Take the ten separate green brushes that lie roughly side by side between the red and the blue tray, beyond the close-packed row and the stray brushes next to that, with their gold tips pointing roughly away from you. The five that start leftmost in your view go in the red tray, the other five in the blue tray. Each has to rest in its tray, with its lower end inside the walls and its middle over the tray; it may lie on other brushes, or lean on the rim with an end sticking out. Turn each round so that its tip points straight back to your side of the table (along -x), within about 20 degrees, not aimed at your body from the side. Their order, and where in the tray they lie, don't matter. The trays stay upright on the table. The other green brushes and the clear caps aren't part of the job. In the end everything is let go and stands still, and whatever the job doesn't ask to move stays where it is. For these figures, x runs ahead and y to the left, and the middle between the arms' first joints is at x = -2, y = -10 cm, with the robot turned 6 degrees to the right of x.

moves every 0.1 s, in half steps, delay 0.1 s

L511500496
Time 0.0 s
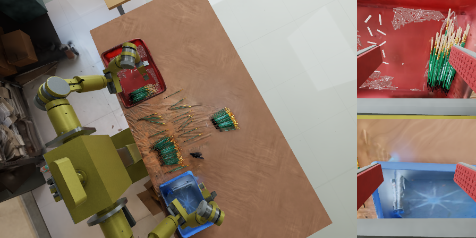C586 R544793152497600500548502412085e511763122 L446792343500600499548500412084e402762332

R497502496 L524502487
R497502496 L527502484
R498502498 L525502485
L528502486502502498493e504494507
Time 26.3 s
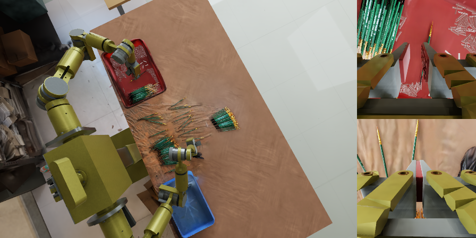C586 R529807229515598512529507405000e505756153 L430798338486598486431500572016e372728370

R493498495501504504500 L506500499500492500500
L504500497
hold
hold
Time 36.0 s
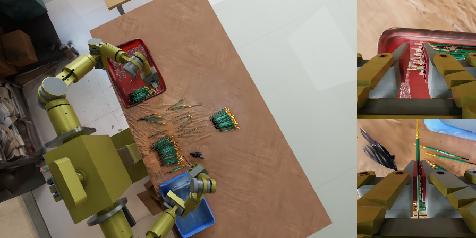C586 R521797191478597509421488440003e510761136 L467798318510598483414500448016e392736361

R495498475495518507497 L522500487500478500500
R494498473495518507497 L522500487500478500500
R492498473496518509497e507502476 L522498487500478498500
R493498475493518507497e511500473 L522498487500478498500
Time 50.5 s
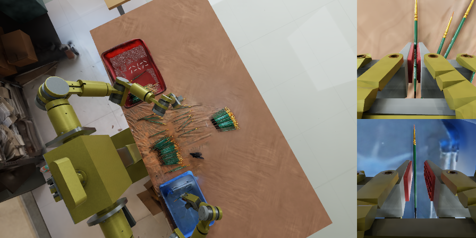C586 R510814136454588492446479582016e513755082 L503821299518598511554500416004e420757316

R500476500 L500472500
R502476500 L500470500
R502478502 L502472500
R500478502 L502472500
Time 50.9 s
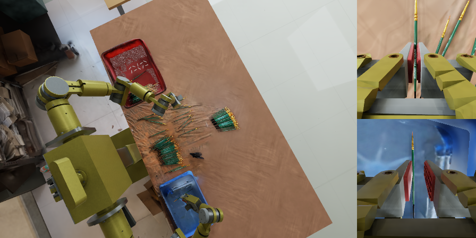C586 R510808136454588492446479582016e515753082 L503815299518598512553501415004e422755316

R500476500 L502470500
R500486500 L502482500
R502496500 L500494500
hold
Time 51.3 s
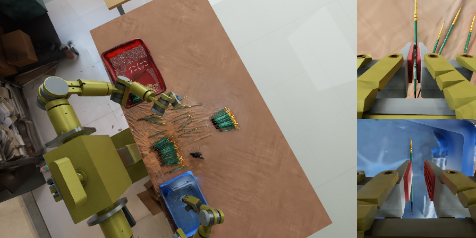C586 R510805137454588492446479582016e516752083 L503811299518598512553500415004e423754316

hold
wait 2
R500500512502496502500 L495492503500506500497
R503500524505490503500 L489486508500512500497
R504500528511480506500 L486484509500522500497
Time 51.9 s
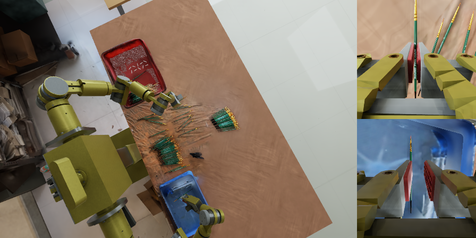C586 R510805139453588492444477579016e517752085 L502810299518598511549500413004e422754318

R502500530516474507500 L486482509500532500497
R502500528516472507500 L486484511500536500497
R502500528516472507500 L486484511500536500497
R504500528517472505500 L486484511500534500497
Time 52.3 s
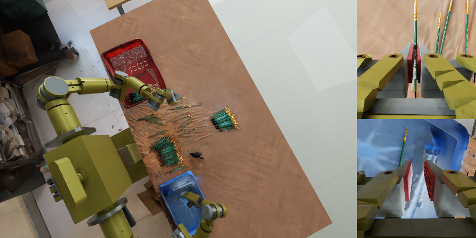C586 R510805144450586492431467565016e518752090 L499807301520598506528500404004e420753324

R504500528517472505500 L486482511500534500497
R504500528515476503500 L486482511500530498497e487502517
R502500530513480501500 L486482511500524498497e486504513
R502500528513482501500 L485484507500522500497
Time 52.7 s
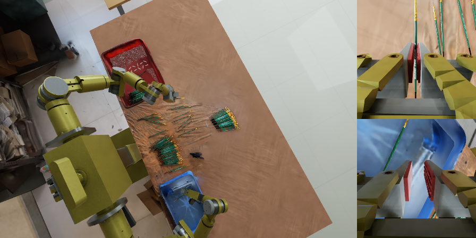C586 R511805149450586492421458545016e520752095 L496803303521598501504500400004e417752329

R504502528513482501500 L484484510500524500497
R504502528513480501500 L484486511500524500497
R502500528511480502500 L484486513500522500497
R504500528510482500500 L484488511500524500497
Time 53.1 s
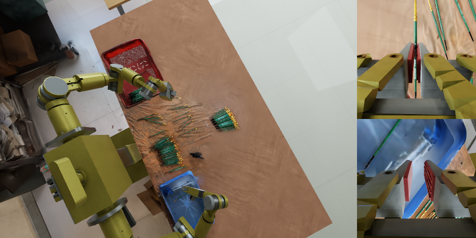C586 R512805155450586493416454529016e521752100 L492800304521598497486500401004e414751334

R504500530512482500500 L482490512500524500497
R502500528512482500500 L480490512500522500497
R504500528512482500500 L480492514502522500497
R504500528512480498500 L480494514502524500497
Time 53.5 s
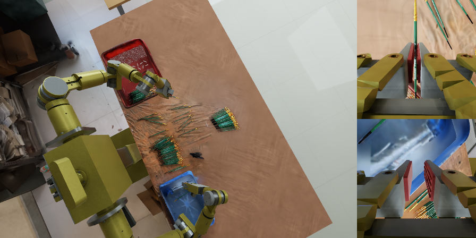C586 R512805161451587493413452513016e522752104 L488798307520598493469500405004e411749339

R504500528512482498500 L480494512500524500497
R504500528512482498500 L480496512500522500497
R502502528512480498500 L480496514500522500497
R502502528512480498500 L480498514500524500497
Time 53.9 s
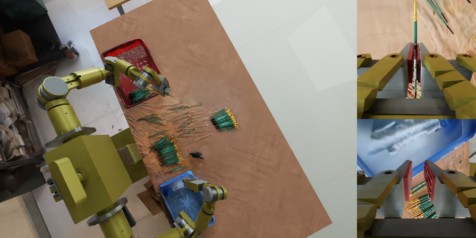C586 R513805167453588494412453496016e523751108 L484797309518598491452500412004e408748343

R504500528511482496500 L480498514500524500497
R504500528511482496500 L479500515500522500497
R504500528511480496500 L478500513500522500497
R504500528511480496500 L478500513500524500497
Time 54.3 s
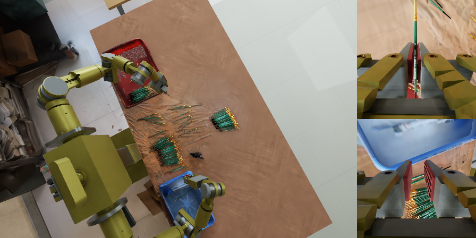C586 R514806173456590496412457479016e523751112 L480797312516598487437500422004e404747347

R502500528511480494500 L480500514500524500497
R504502528509482494500 L480500514500522500497
R504500528509482494500 L480500512500522500497
R504500528511480494500 L479500515500524500497
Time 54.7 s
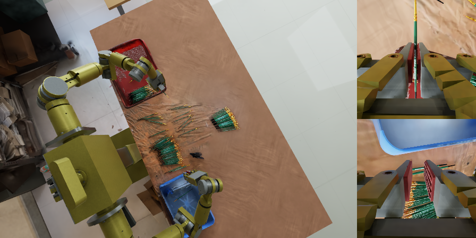C586 R515806179461592497415463462016e523750116 L475797315513598484423500436004e400745351

R502500528511480494500 L479500515500524500497
R502500528509480494500e497502523 L480500514500522500497
R504502528509480494500 L478500513500522500497
R504502528509482494500 L478500513500522500497
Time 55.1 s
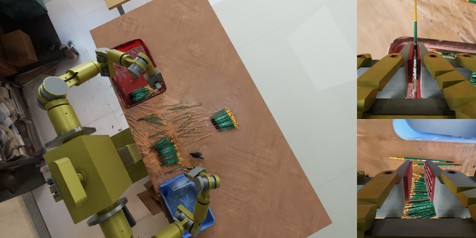C586 R515806185466594498420470448016e523750120 L471797317510598482414500450004e398744354

R503500526507480494500 L480500512500524500497
R502500528509480492500 L480500514500524500497
R504500528509480492500 L478500513500522500497
R503500526507480493500 L478500513500522500497
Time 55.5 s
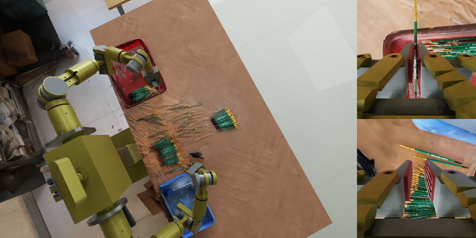C586 R516806190471596499427477435016e523749123 L467797319508598480406500466004e395742356

R504500528507480493500 L480500514500524500497
R504502528507480493500 L480500514500524500497
R504500528507480493500 L478500513502522500497
R502500528507480493500 L478500513502524500497
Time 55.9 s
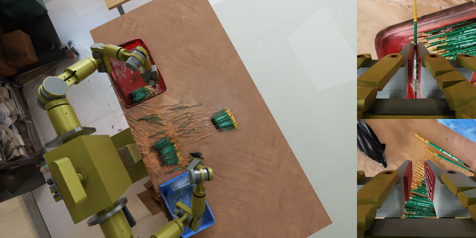C586 R517806196476597500437485424016e524748127 L462797322504598479401501483004e392741358

R502500528507480493500 L480500512500524500497
R504500528507480493500e488508523 L480500514500522502497
R504500528506480491500e486512523 L479500515500522502497
R500502529507480493500 L480498512500524500497
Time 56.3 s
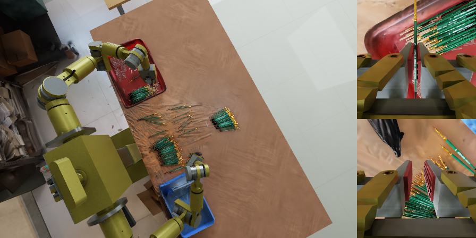C586 R518806203483598503451494413016e523747132 L457797325499598479400500504004e390739360

R501502526504480491500 L480500512500524500497
R504502528504480491500 L478500513500524500497
R504500528506480491500e484510524 L478500513500522500497
R503500526504482491500e481516524 L480500512500522500497
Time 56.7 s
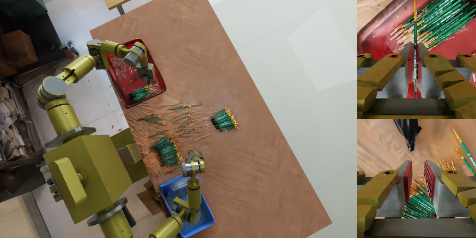C586 R519807208488599504463499407016e522747135 L453797327496598480402500520004e389738361

R500502531504480491500 L480500514500524500497
R502502528504480491500 L480500512500524500497
R503502526502480491500 L480500512500522500497
R504504528502480489500e477514527 L479500515500522500497
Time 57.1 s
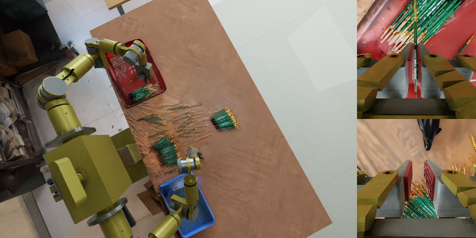C586 R519807214494600505477504403016e519749140 L449796330493598481407501537004e387736363

R504504528502480489500e473520528 L478500513500524500497
R496504529502482491500 L478500513500522500497
R502504528502486491500 L480500512500518500497
R504504528500486492500 L478500513500516500497
